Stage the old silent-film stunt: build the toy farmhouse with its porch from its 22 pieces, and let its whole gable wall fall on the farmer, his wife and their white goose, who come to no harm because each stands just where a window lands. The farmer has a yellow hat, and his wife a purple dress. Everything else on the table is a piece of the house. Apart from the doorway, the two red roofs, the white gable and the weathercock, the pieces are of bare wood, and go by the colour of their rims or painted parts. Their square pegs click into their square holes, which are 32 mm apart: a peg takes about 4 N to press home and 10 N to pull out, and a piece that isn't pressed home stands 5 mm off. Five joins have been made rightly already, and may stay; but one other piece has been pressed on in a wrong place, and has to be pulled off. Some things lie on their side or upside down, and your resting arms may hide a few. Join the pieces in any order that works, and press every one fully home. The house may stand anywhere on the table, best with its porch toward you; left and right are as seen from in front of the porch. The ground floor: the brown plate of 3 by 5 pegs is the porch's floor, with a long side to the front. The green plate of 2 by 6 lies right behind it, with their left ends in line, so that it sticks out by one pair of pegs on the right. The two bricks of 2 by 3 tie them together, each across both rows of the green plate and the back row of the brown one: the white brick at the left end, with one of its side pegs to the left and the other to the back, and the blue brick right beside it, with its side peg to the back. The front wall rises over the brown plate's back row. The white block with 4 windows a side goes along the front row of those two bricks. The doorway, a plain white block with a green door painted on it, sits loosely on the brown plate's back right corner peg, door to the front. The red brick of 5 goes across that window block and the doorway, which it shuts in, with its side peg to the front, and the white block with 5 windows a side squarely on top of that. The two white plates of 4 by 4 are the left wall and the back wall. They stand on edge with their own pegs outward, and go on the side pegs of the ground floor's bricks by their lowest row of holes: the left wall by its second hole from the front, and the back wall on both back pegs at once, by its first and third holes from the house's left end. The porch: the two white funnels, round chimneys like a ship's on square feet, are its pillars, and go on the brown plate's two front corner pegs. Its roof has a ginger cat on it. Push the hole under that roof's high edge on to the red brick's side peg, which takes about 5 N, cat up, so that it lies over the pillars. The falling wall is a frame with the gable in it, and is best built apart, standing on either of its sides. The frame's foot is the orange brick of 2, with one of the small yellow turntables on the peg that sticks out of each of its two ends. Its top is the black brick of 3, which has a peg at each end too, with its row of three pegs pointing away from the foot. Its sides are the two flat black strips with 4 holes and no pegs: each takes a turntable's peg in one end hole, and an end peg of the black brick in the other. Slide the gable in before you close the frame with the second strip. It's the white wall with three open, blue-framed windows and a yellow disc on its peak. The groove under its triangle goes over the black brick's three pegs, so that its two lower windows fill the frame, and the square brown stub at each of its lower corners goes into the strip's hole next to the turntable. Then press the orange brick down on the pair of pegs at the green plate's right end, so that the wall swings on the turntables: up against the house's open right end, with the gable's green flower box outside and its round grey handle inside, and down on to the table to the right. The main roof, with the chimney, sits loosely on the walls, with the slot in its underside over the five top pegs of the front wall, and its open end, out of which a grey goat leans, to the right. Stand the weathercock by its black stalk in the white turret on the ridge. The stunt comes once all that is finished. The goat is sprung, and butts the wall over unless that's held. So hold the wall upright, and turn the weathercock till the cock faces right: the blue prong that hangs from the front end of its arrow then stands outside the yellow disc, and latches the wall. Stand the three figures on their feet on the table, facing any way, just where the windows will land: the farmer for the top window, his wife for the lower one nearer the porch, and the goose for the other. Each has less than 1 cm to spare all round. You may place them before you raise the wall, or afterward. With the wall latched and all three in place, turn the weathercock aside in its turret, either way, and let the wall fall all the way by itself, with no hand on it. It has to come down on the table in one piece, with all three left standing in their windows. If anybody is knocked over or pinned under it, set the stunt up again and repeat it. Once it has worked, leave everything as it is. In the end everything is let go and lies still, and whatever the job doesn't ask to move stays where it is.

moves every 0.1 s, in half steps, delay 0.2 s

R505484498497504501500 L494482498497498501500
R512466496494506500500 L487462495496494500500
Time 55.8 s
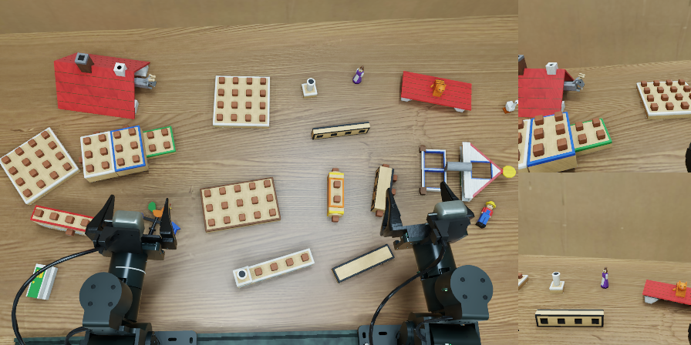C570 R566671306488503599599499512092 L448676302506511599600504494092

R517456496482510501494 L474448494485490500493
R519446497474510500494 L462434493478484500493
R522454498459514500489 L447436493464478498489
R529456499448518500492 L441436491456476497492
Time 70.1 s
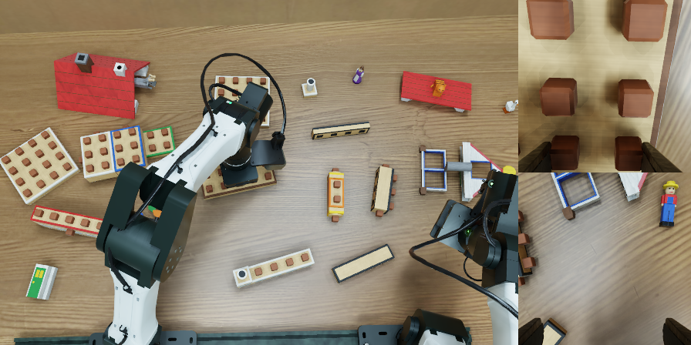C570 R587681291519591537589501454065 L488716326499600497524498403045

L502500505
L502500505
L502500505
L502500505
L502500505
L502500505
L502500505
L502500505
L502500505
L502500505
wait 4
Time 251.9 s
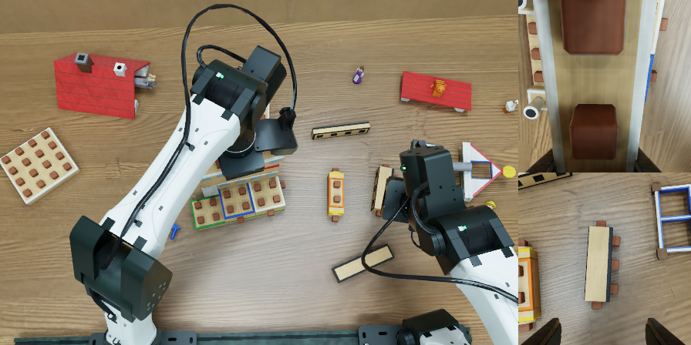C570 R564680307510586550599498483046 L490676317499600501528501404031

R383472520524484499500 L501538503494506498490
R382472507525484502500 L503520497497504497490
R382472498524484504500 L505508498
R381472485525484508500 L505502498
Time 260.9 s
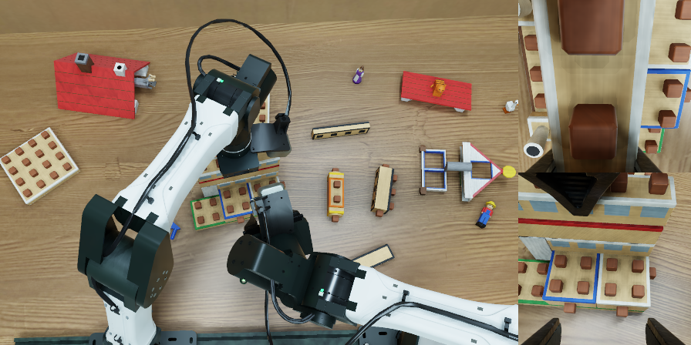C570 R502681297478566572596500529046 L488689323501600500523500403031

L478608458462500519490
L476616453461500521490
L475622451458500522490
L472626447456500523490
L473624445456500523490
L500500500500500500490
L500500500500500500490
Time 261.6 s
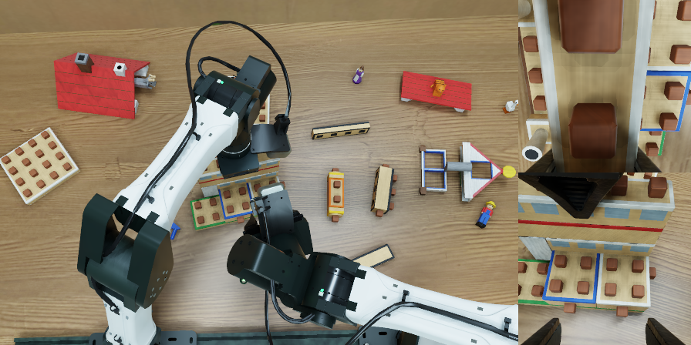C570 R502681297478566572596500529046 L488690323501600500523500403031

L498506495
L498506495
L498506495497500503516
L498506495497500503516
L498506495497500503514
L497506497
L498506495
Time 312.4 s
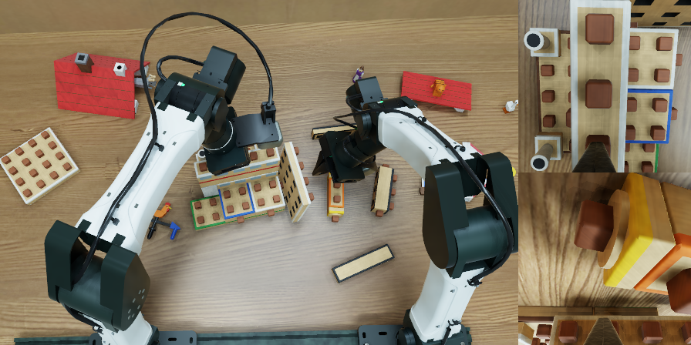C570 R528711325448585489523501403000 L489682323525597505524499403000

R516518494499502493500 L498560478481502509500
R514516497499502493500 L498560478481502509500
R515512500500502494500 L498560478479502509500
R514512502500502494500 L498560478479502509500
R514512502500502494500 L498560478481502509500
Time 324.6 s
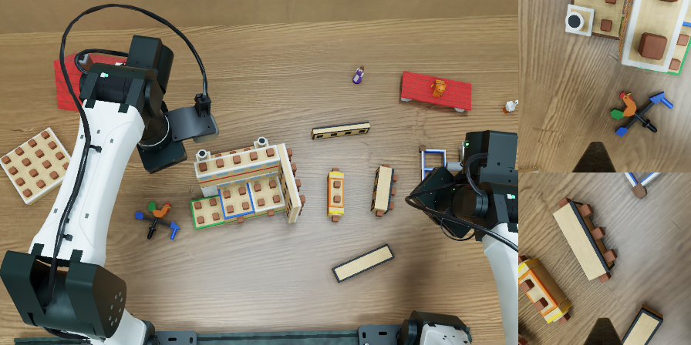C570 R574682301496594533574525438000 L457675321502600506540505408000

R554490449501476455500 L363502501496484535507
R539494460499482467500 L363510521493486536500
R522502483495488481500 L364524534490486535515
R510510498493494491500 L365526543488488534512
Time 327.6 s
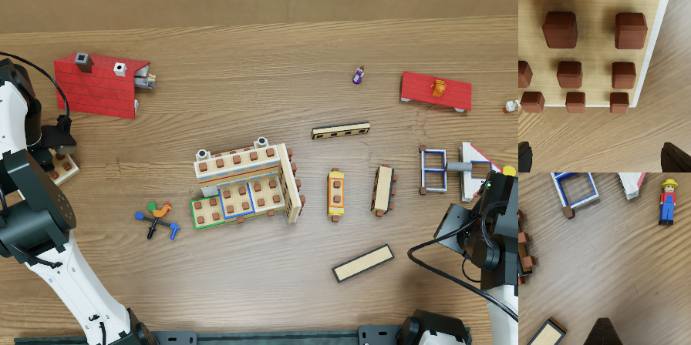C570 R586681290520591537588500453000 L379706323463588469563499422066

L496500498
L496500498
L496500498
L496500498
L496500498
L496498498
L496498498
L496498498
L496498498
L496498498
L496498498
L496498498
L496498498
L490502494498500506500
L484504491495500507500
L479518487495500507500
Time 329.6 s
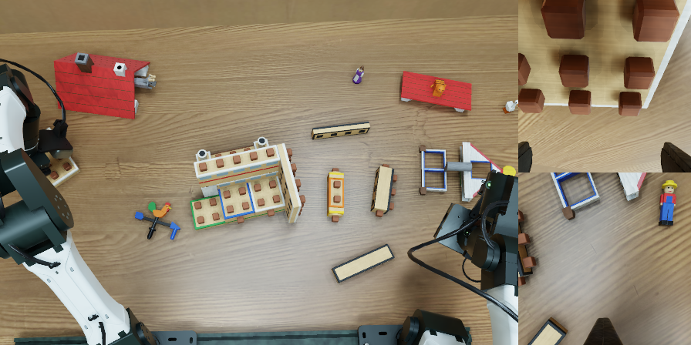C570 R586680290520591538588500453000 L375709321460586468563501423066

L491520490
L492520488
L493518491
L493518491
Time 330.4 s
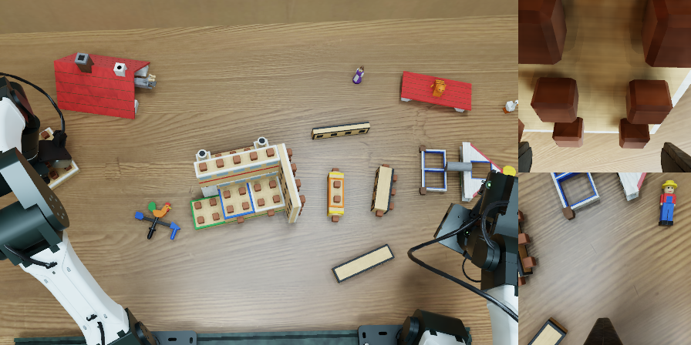C570 R586680290520591538588500453000 L373714319460585467563500423066

L508506501502500494500
L508506501
L508506501
L508506501
L508506501
L507506503
L507504503
L506504502
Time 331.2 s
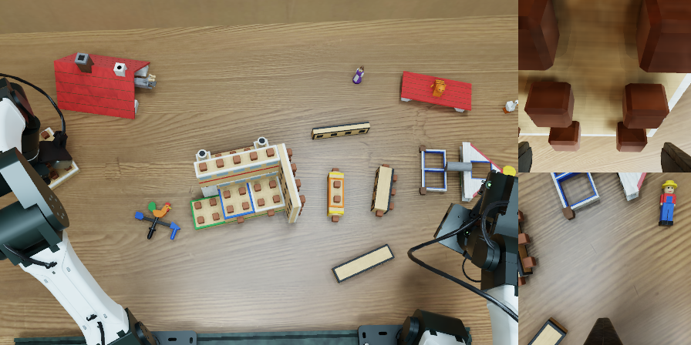C570 R586680290520591538588500453000 L373715318460586467563500423066

L506502502
L504502502
L504502502
L504502502
L504502502
L504502502
L504502502
hold
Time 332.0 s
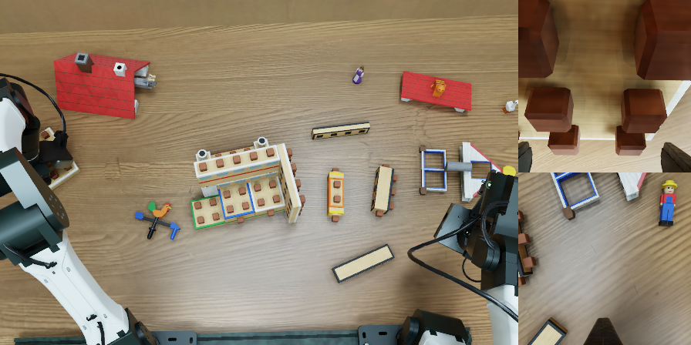C570 R586680290520591538588500453000 L373715319461586468563499423066

hold
hold
hold
L500498500500500500460
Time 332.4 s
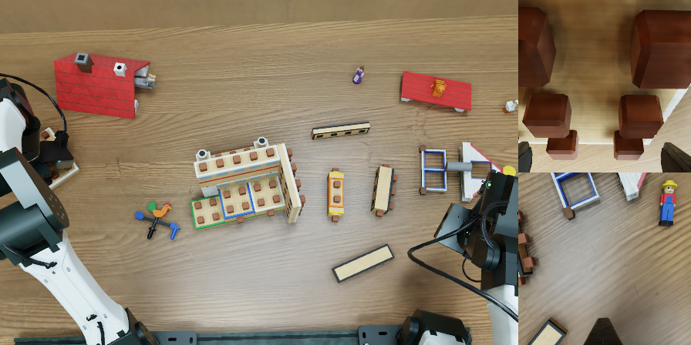C570 R586680290520591538588500453000 L374716319462587468563499423066

L500498500500500500460
L500498500500500500460
L500498500500500500460
L500498500500500500460
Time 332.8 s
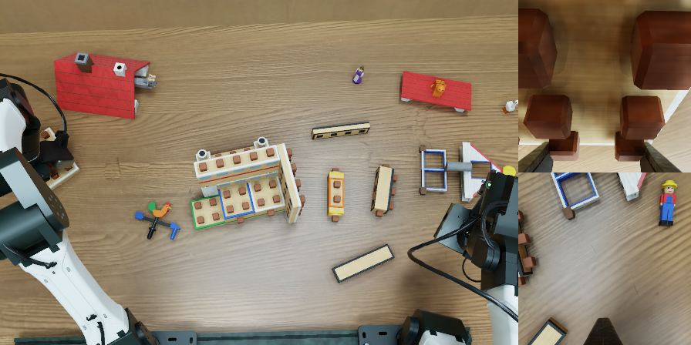C570 R586680290520591538588500453000 L374716319462587468563499423045

L500498500500500500460
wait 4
L500462515508500506490
L501428529516500509490
L505408528518498514490
L507388525518496520490
L529378514519494523490
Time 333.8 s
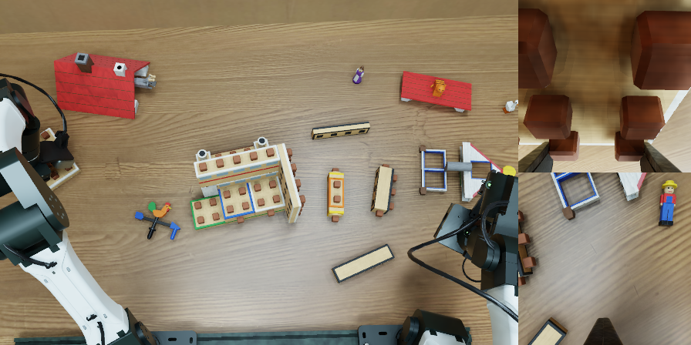C570 R586680290520591538588500453000 L374715318463587467563498423045

L550376504516494524490
L571372497520492526490
L579376492523488527490
L581378488529486529490
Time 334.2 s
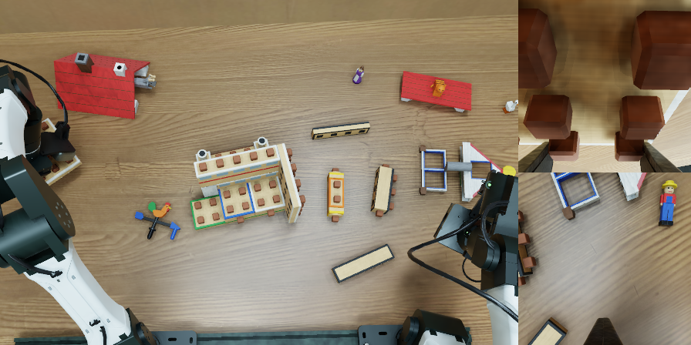C570 R586680290520591538588500453000 L381702318459586469564503423045

L580378479531484530490
L579382468533482529490
L577386465537482531490
R491482511504496506500 L581400467541480530490
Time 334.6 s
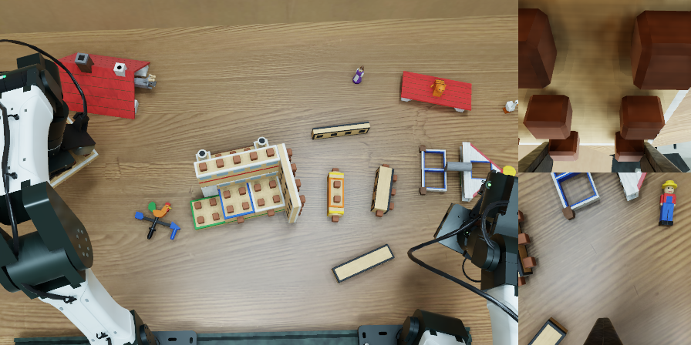C570 R586680290520591538588500453000 L396687315453585475565514425045

R480466522507494509500 L584410470548478531490
R466458535505492515500 L593430480557476530490
R451466540497490518500 L597444486564474529490
R436466554492492525500 L604458496577472523490
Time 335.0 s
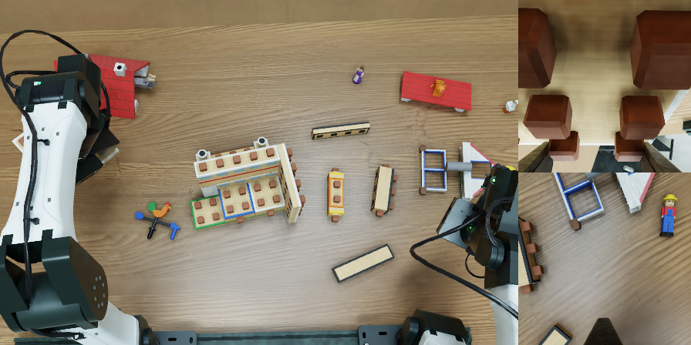C570 R586676293519589541589502455000 L412674311445582486566533432045

R424462563490492528500 L608466502586470518490
R412462570491494531500 L608468495593468511490
R404464568489494530500 L607468493599468502490
R398470563488496530500 L601468482601468492490
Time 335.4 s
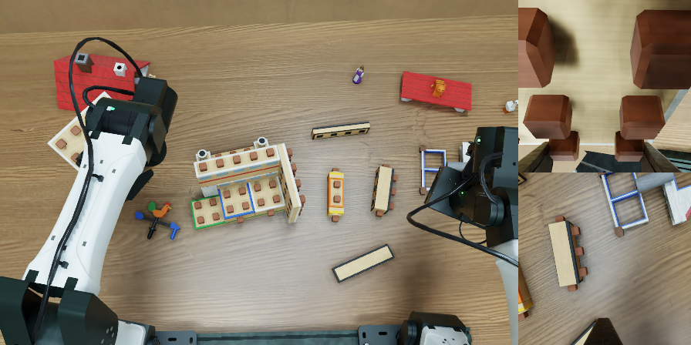C570 R576669304507592538592508462000 L432672309438578507565556449045

R393478559484496528500 L597468476605470483490
R387486552482498527500 L590470471603472472490
R385490547480498526500 L585470468600474464490
R382498539479498524500 L580476470594476457490
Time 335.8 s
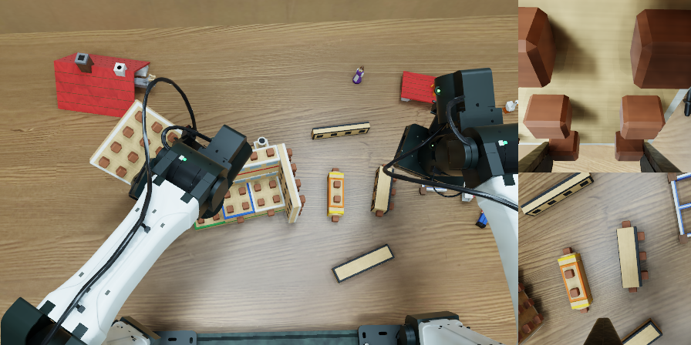C570 R562664315495594534593516468000 L450672306439573531569568475045

R379502534477498523500 L578482474589478453490
R375510524476500520500 L580508484575482455490
R374514517474500520500 L585528494565486460490
R374522506473500517500 L584546502553488466490
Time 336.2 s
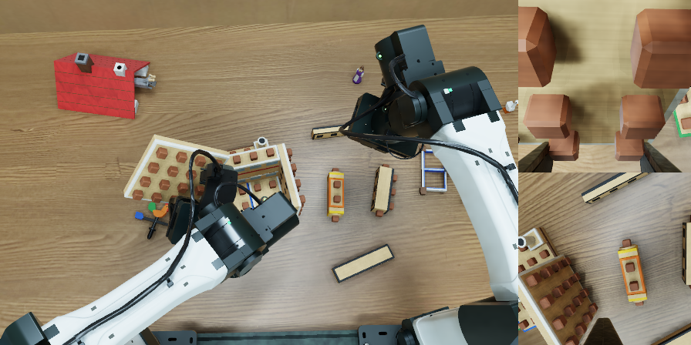C570 R540662325483596524593524472000 L468674298452566558583556506045

R374526500472500514500 L583560504547490470490
R376532490471500512500 L580564501543492470490
R376534485472500510500 L578566496541496469490
R382540477473500508500 L572570489539498469490
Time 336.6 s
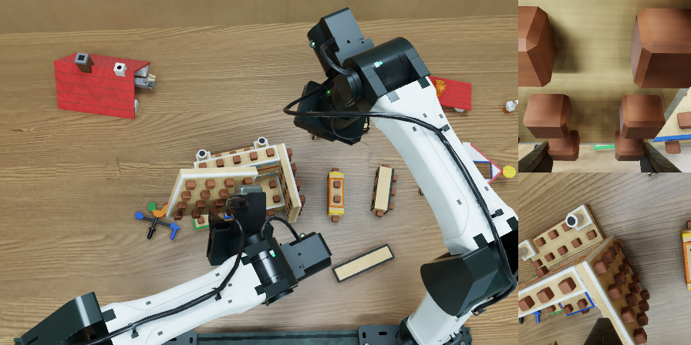C570 R521663328477596515593526473000 L482684297461561569591538518045

R388544473473500508500 L566572482537498470490
R407546474475502507500 L556568480534498471490
R422548480480504507500 L548562483532498470490
R453556478480504500500 L532544496530500476490
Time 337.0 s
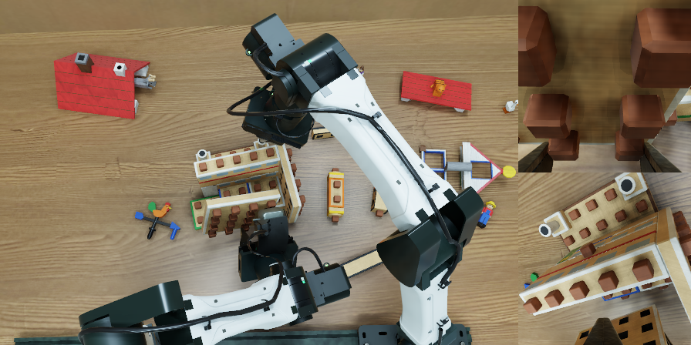C570 R499669326472596503593527474000 L497703294472557577596517521045

R475562477479504498500 L519528506526502485490
R493534480487504499500 L506494522522500490490
R501510481493504501500 L499470532522498490490
R507520488493504497500 L497468527516498494490
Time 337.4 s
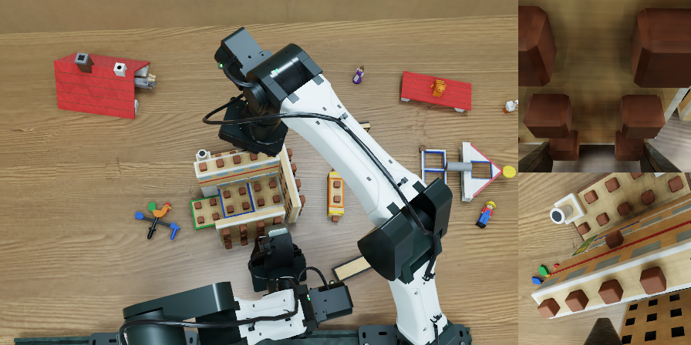C570 R491675324471596498592527473000 L503714292481555581597501523045

R509534493490504492500 L495470522510500498490
R509532493492504492500 L496480514509500504490
R508528492492504492500 L494492508508502508490
R508528492492502492500 L495492507508500506490
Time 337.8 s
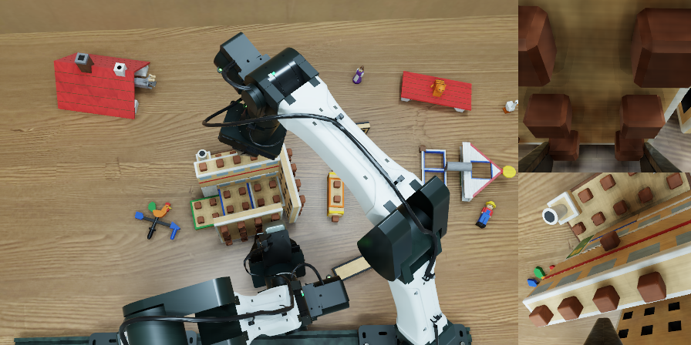C570 R491677323472596497592526472000 L503715294482554582597498523045

R508526492492502492500 L495490507508500506490
R508526492492502492500 L495490507508500506490
R508526492492502494500 L497488507509500504490
R508526492492502494500 L497488507509500504490
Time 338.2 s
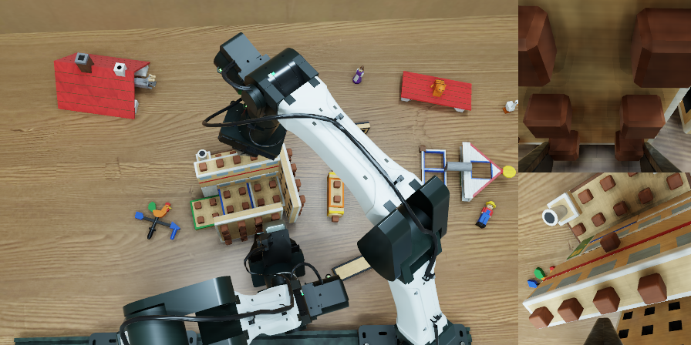C570 R491677324472596497592526471000 L503716294481554582597499523045

R508526492492502494500 L497488507509500504490
R508526492492502492500 L497488507509500504490
R508526492492502494500 L497488507509500504490
R508526492492502494500 L497488507509500504490
R508524492492502494500 L498490506507500503490
R508524492492502494500 L497492503
R508524492492502494500 L497494503
R508524492492502494500 L499496502
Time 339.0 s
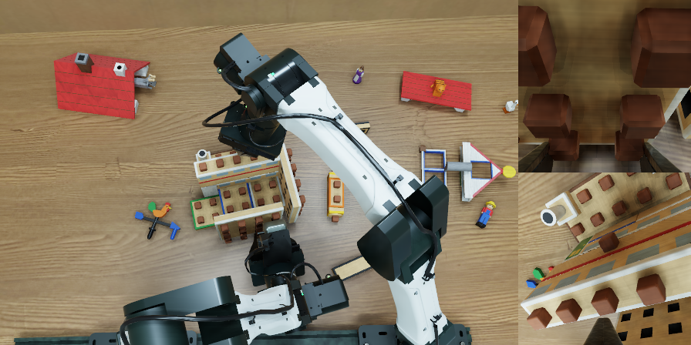C570 R491677323472596497592526471000 L503715295481552583597500522045

R508524492492502494500 L499496502
R508524492492502494500 L499494502
R507520494493502495500 L499494502
R504512495 L499494502
R503502497 L499494502
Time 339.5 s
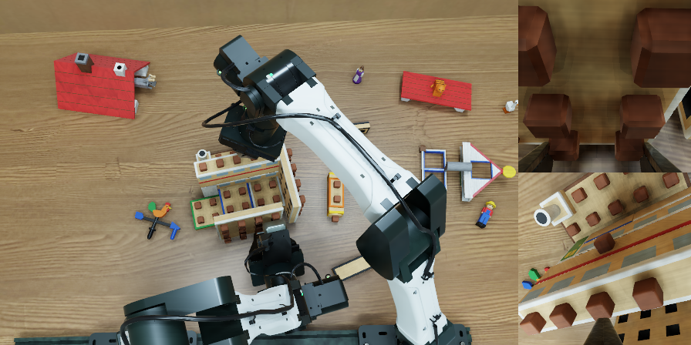C570 R491679323473596495593524471000 L503715295481552583597500522045

L499494502
L499494502
L499496502
hold
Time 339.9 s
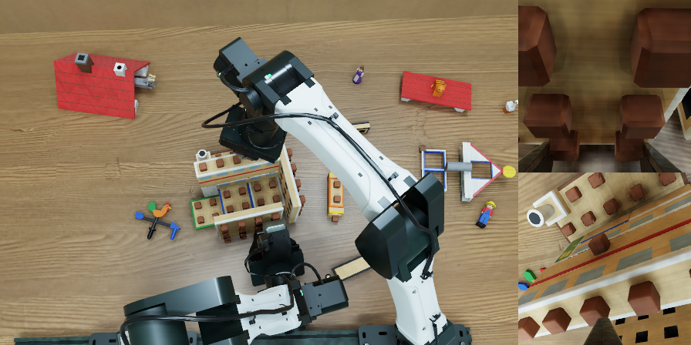C570 R491680323474596494593523470000 L503715295481552583597500522045

hold
hold
hold
hold
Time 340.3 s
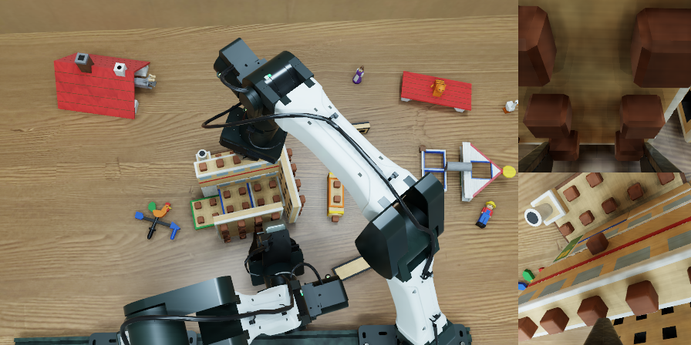C570 R491681323474596494593523470000 L502714295480551584597500522045

R502504501
R502510501
R499516502
R497514507
R501516503503500499500
R503522497500500496500
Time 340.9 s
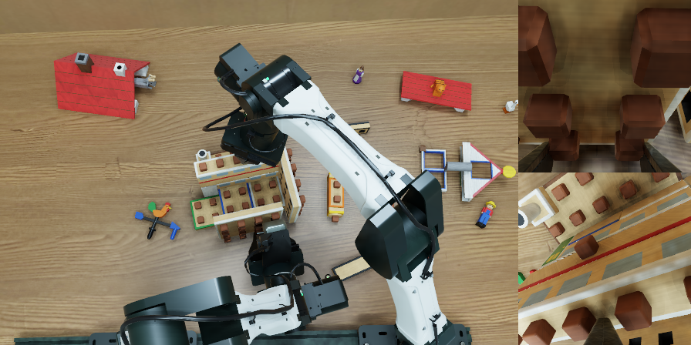C570 R492684322476597492593521469000 L502714295481551584597500522045

R507532494495498491500
R510542491492498488500
R514554488491498485500
R518564484488498482500
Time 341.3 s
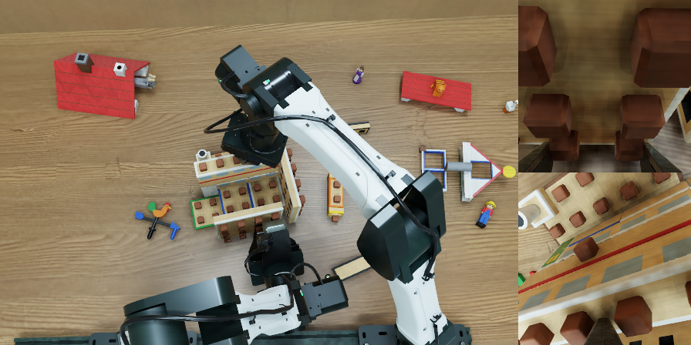C570 R492684322475597492593521470000 L502714295481551584597500522045

R518564484488498482500
R519572480485498479500
R522576479483498478500
R522582479482498475500
R522580479483498478500
R524586478482498475500
R525590476480498474500
R527596472479498472500
R529600471477498471500
R529600471477498471500
R529600471477498471500
R529600471477498471500
R529600471477498471500
R529600471477498471500
R529600471477498471500
R529600471477498471500
R529600471477498471500
R529600471477498471500 L502498501
R529600471477498471500 L506496502501500498490
R529600471477498471500 L506496502
R529600471477498471500 L505496504
R529600471477498471500 L503496503
R529600471477498471500 L503496503
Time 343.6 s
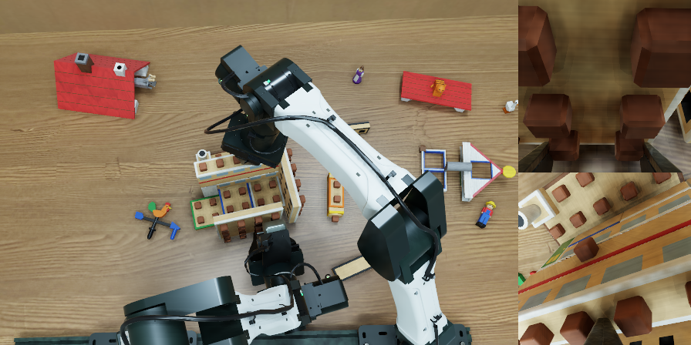C570 R492684322475597493593521470000 L502714295481551584597500522045

R529600471477498471500 L501498503
R529600471477498471500 L501496503
R529600471477498471500 L501496503
R529600471477498471500
R529600471477498471500
R529600471477498471500
R529600471477498471500
R529600471477498471500
R529600471477498471500
R529600471477498471500
R529600471477498471500
R529600471477498471500
R529600471477498471500 L504498502
R529600471477498471500
R529600471477498471500
R529600471477498471500 L502498501
R529600471477498471500 L502498501
R529600471477498471500 L504498502
R529600471477498471500 L502498501
R529600471477498471500
R529600471477498471500 L504498500
R529600471477498471500 L504498500
R529600471477498471500 L504498500
R529600471477498471500 L503498499
R529600471477498471500 L503496499
R529600471477498471500 L504496500
R529600471477498471500 L504496502
R529600471477498471500 L504496502
R529600471477498471500 L504498502
R529600471477498471500 L502498501
R529600471477498471500 L502496501
R529600471477498471500 L502496501
R529600471477498471500 L502498501
R529600471477498471500 L502498501
R529600471477498471500 L502498501
R529600471477498471500 L502496501
R529600471477498471500 L502498501
R529600471477498471500 L502498501
R529600471477498471500 L502498501
R529600471477498471500 L502498501
R529600471477498471500
R529600471477498471500
R529600471477498471500 L502498501
R529600471477498471500 L502498501
R529600471477498471500 L503498499
R529600471477498471500 L502498501
R529600471477498471500
R529600471477498471500 L503498499
R529600471477498471500 L503498497
R529600471477498471500 L503498499
R529600471477498471500
R529600471477498471500
R529600471477498471500
R529600471477498471500
R529600471477498471500
R529600471477498471500
R529600471477498471500
R529600471477498471500
R529600471477498471500
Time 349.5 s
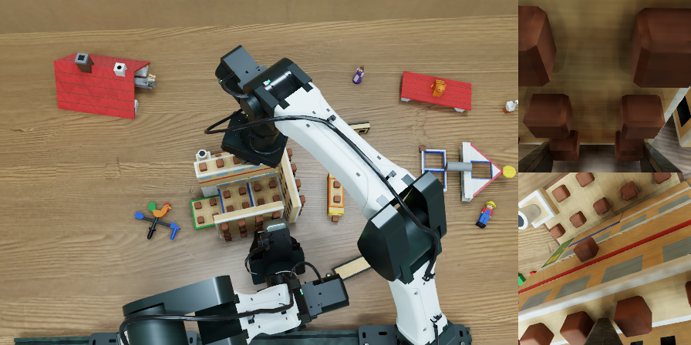C570 R492684322475597493593521470000 L503714296481551584597499522045

R529600471477498471500 L499500502
R529600471477498471500 L498498506
R529600471477498471500 L495500507
R529600471477498471500 L495500507
R529600471477498471500 L493504506
R529600471477498471500 L492504503
R529600471477498471500 L492504503
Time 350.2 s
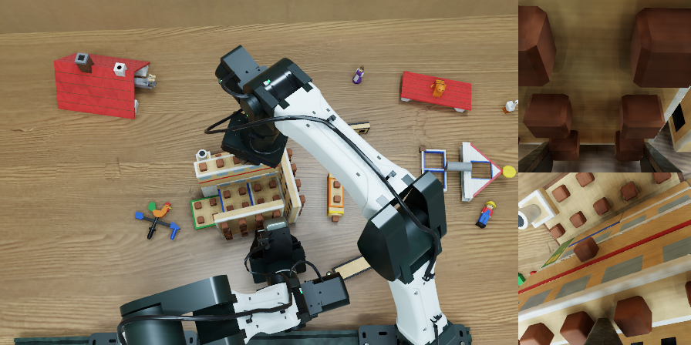C570 R492684322475597493593521470000 L503713296482551584597498523045

R529600471477498471500 L493504501
R529600471477498471500 L493504501
R529600471477498471500 L493504501
R529600471477498471500 L493504501
R529600471477498471500 L493504501
R529600471477498471500 L493504501
R529600471477498471500 L493504501
R529600471477498471500 L493504501
R529600471477498471500 L493504501
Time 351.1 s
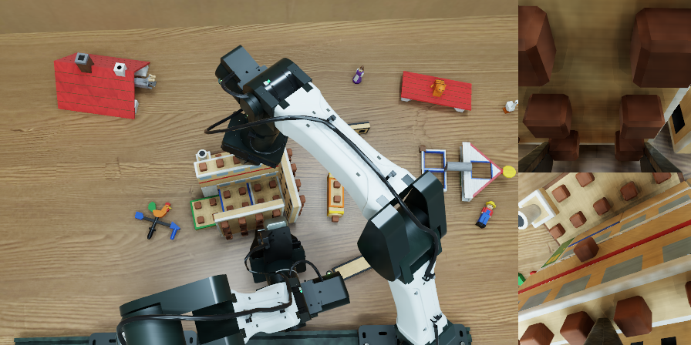C570 R492684322475597493593521470000 L503713297481550584597498523045

R529600471477498471500 L494504500
R529600471477498471500 L494506500
R529600471477498471500 L494506500
R529600471477498471500 L494506500
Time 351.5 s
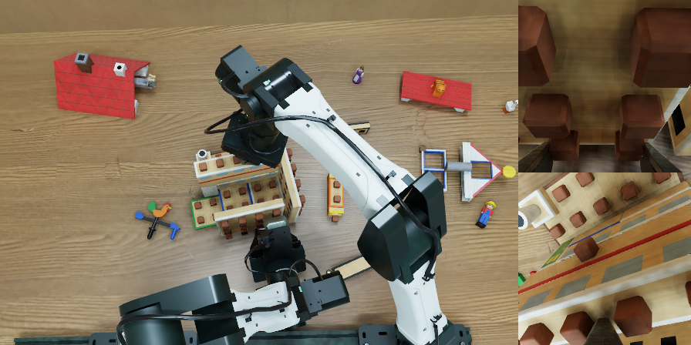C570 R492684322475597493593521470000 L503713297481550584597498522045

R529600471477498471500 L494506500
R529600471477498471500 L494506500
R529600471477498471500 L492506499
R529600471477498471500 L492506499
R529600471477498471500 L492504499
R529600471477498471500 L494504500
R529600471477498471500 L490506498
R529600471477498471500 L486508498
R529600471477498471500 L486508498
R529600471477498471500 L490504498
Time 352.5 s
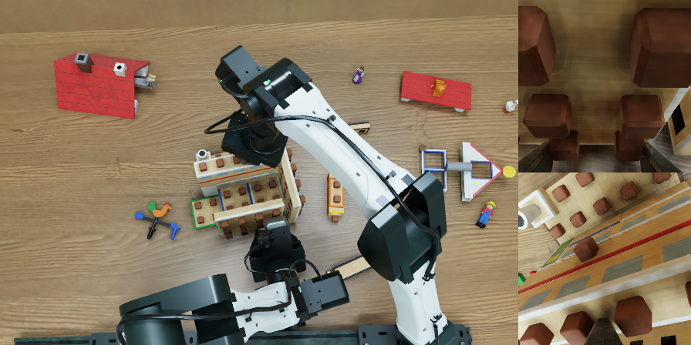C570 R492684322475597493593521470000 L503713297482551584597498522045

R529600471477498471500 L496500498
R529600471477498471500 L498500499
R529600471477498471500
R529600471477498471500
R529600471477498471500
R529600471477498471500
R529600471477498471500
R529600471477498471500
R529600471477498471500
R529600471477498471500
R529600471477498471500 L502498501
R529600471477498471500 L504498502
